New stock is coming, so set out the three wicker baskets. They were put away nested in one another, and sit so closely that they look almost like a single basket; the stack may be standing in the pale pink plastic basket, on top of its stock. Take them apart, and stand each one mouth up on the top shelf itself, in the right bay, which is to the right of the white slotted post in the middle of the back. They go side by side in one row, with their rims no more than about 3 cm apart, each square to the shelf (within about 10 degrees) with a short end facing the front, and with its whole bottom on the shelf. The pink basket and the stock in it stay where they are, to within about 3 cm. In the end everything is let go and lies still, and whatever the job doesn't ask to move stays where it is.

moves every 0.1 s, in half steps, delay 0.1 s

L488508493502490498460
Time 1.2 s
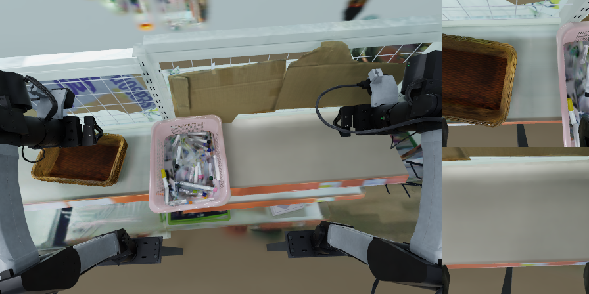C564 R585620328497588548600500506098 L408621322498589546600498507098

L479516489504480496460
L463520482510466493474
L457516476514456493493
L453516470516452491500
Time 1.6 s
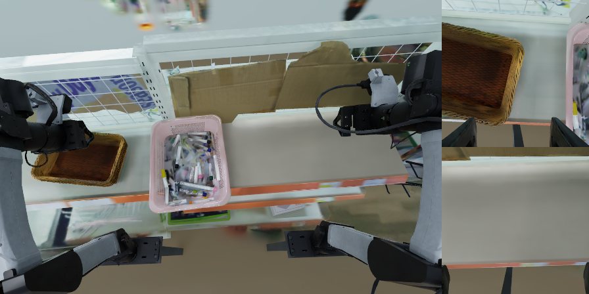C564 R585620328497588548600500506098 L404626320495589545598496518054

L453518472514450491500
L453520472515450489500
L453522474515450489500
L451522473514450491500
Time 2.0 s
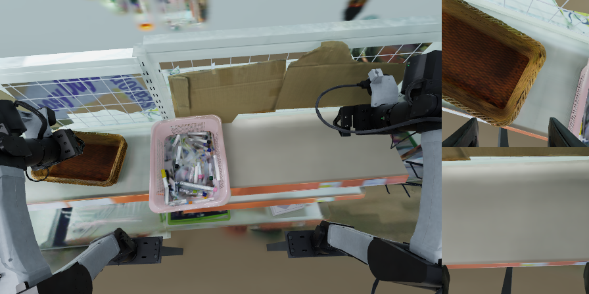C564 R585620328497588548600500506098 L397631316488586549590489542053

L453520474514450491500
L451522471514448491500
L449522471514448491500
L449522471512448491500
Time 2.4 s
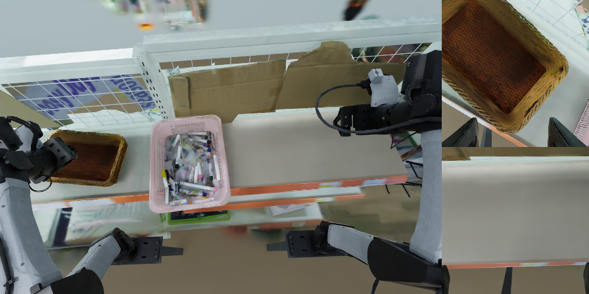C564 R585620328497588548600500506098 L389637312480584550576481563053

L449522471512448493500
L449522471514448493500
L447522469514448493500
L447522469512448493500
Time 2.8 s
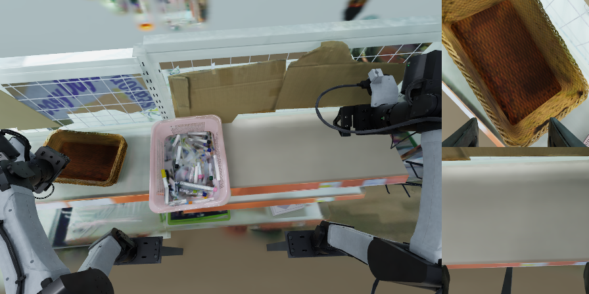C564 R585620328497588548600500506098 L382643308472583548556474579053

L449522469512448493500
L465512478510462497500
L467508478510464497500
L465506480510466499500
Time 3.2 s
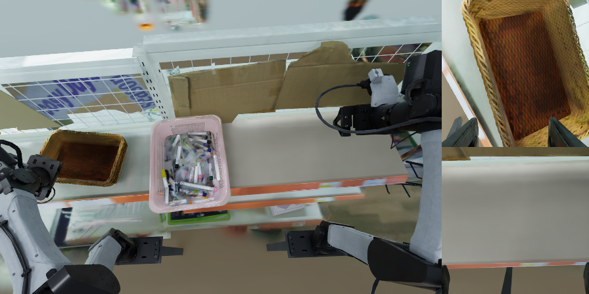C564 R585620328497588548600500506098 L375648304466583544535468588053

L465508478508466498500
L475504483506474500500
L477502487506478500500
L477502487506480500500
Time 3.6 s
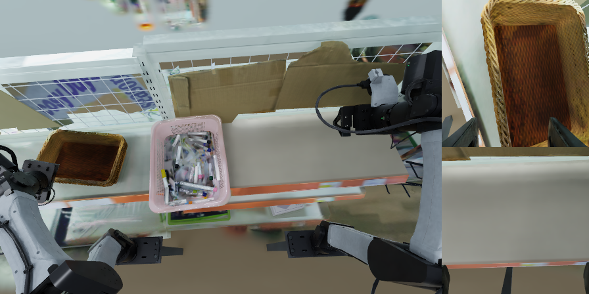C564 R585620328497588548600500506098 L372650302462582542522464591053

L477504487504480500500
L477506487504480500500
L477506489502480500500
L477508487502480500500
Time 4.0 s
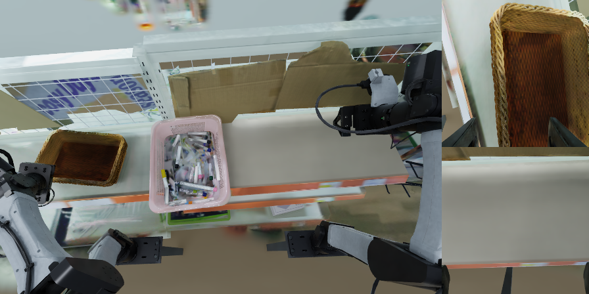C564 R585620328497588548600500506098 L369651301459582541514461591053

L479506489502484500500
L482502491502488502500
L486500493500492502500
L490498495500494504500
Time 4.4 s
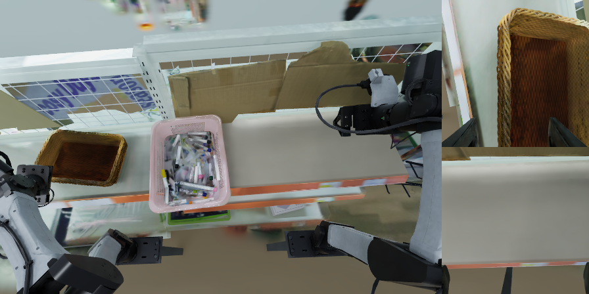C564 R585620328497588548600500506098 L368652300458582539508460591053

L490498495500494504500
L490498495
L490496495
L492496496
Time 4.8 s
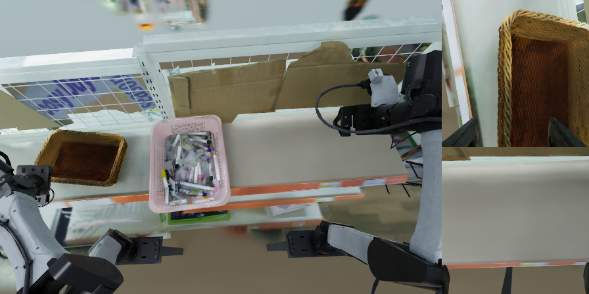C564 R585620328497588548600500506098 L367652300457582539507460591053

L496498496
L496498498
hold
hold
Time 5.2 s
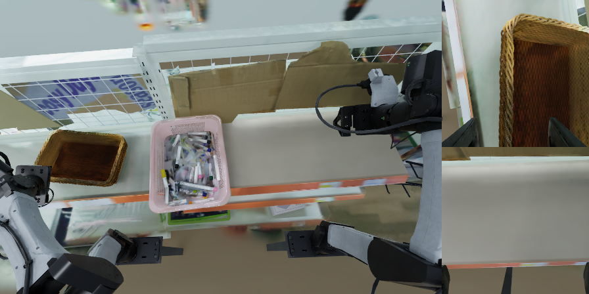C564 R585620328497588548600500506098 L366652299456581538506461592053

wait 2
L504518504500506492500
L508538508499510482500
L513566519500516470500
L521584527500524462500
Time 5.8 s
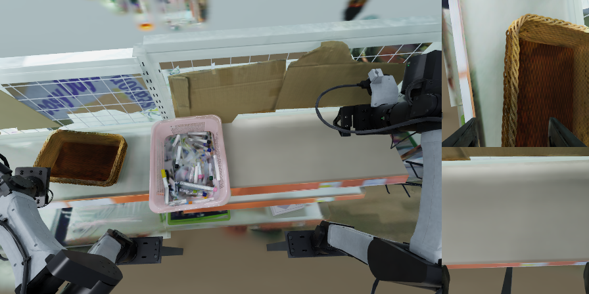C564 R585620328497588548600500506098 L366655299459584537503461592053

L520586535502526466500
L516576537503524474500
L514564535505520480500
L512552531505514486500
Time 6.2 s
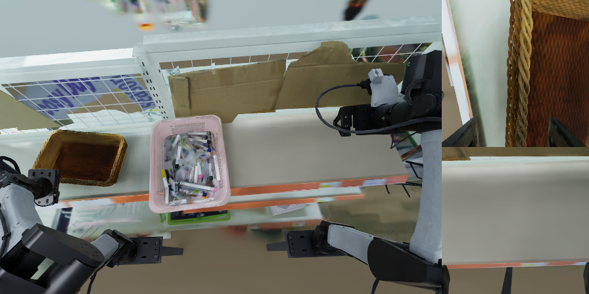C564 R585620328497588548600500506098 L366668302475589538504462592053

L511542527505512490500
L509534524502510494500
L511530521502508494500
L511526519502508494500
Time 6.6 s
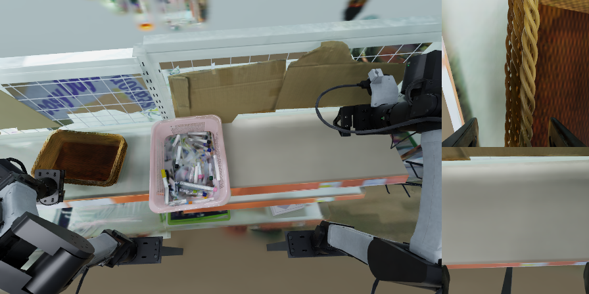C564 R585620328497588548600500506098 L365675305477589539505461592053

L513524519500508494500
L513522519500508494500
L513522519502508494500
L511524519502506494500
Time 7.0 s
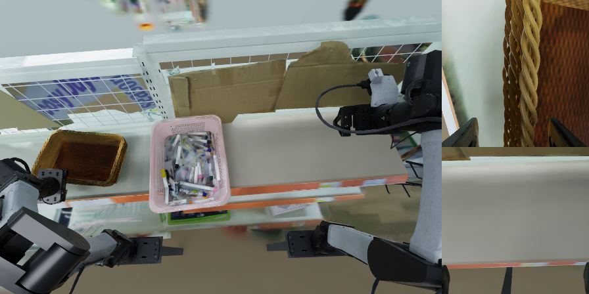C564 R585620328497588548600500506098 L364678306478589539506461592053

L513518515500506494500
L515514513500506492500
L515508511500506494500
L515506511502506494500
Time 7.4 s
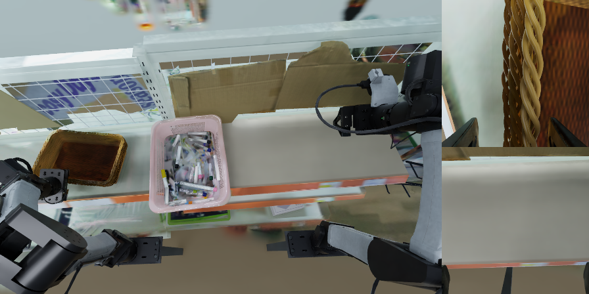C564 R585620328497588548600500506098 L364679307478589539506461592053

L513506511502506494500
L513506511502506494500
L513506511502504494500
L510502508
L506502504
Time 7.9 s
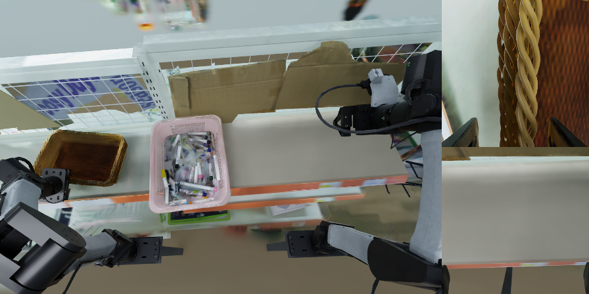C564 R585620328497588548600500506098 L365680308480589540507460592053

hold
hold
hold
hold
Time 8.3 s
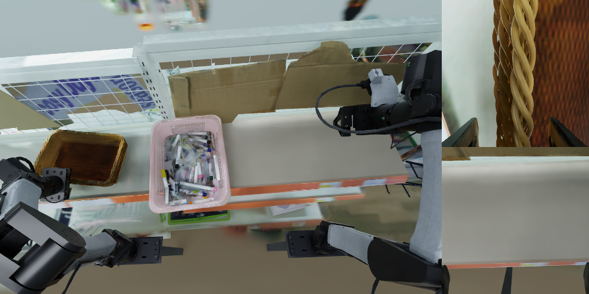C564 R585620328497588548600500506098 L366680308481589541507460591053

L500500500498500500460
L500500498498500500460
L500500498500500502468
L498498500500500502485
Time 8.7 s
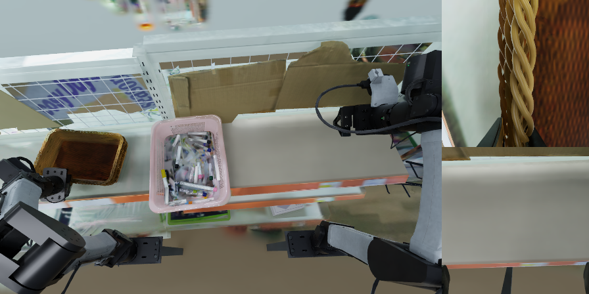C564 R585620328497588548600500506098 L366680308482590541507460591015

L498498498500500502486
L498498500500500502486
hold
L496490502
L496482504
L494460506
L492438508
L488396507504500504490
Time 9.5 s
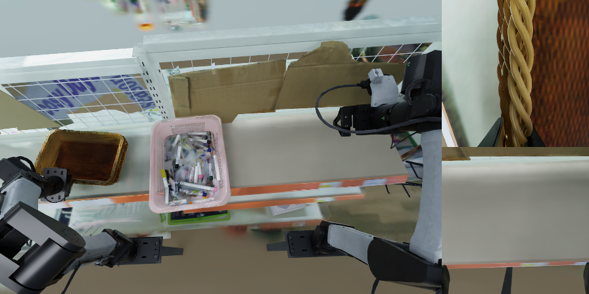C564 R585620328497588548600500506098 L367680308484591539506462592014

L488364507508500508488
L479336515513500515488
L471322523517500519488
L473366523517500519490
